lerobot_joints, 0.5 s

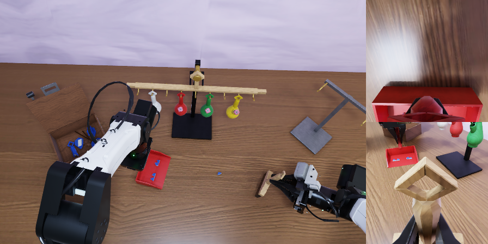R joints -26 86 36 -30 -74 -80, 275 -200 146, 45 85 -27, 88 -47 0, 14. L joints -14 114 77 -54 -7 -90, 354 190 56, 2 11 -99, 97 -23 0, 14. Camera 66 59 849, 47 -1 -88, 1 -100 2
{"right_j1.pos": -25.6, "right_j2.pos": 86.4, "right_j3.pos": 36.4, "right_j4.pos": -29.8, "right_j5.pos": -74.0, "right_j6.pos": -79.8, "right_grip.pos": 14, "left_j1.pos": -13.8, "left_j2.pos": 114.4, "left_j3.pos": 77.4, "left_j4.pos": -53.9, "left_j5.pos": -6.8, "left_j6.pos": -89.6, "left_grip.pos": 14}

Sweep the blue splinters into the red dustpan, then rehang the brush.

{"right_j1.pos": -15.9, "right_j2.pos": 91.1, "right_j3.pos": 36.1, "right_j4.pos": -14.4, "right_j5.pos": -72.6, "right_j6.pos": -68.3, "right_grip.pos": 0, "left_j1.pos": -14.0, "left_j2.pos": 115.0, "left_j3.pos": 77.6, "left_j4.pos": -54.1, "left_j5.pos": -7.0, "left_j6.pos": -89.8, "left_grip.pos": 0}
